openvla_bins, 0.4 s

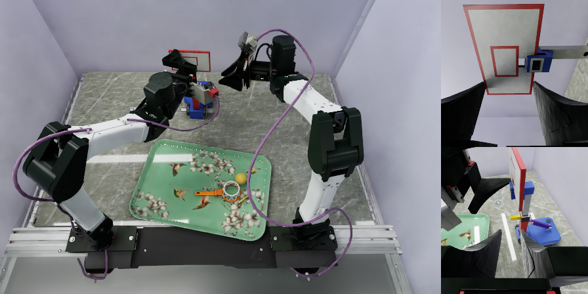R 9 -221 849, -97 -14 20, 23 -83 51, 30. L -128 -257 829, 32 -81 50, -1 53 85, 76. Camera 878, 1 -53 -85

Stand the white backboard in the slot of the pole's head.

128 128 126 128 128 128 91 128 131 131 127 129 128 216
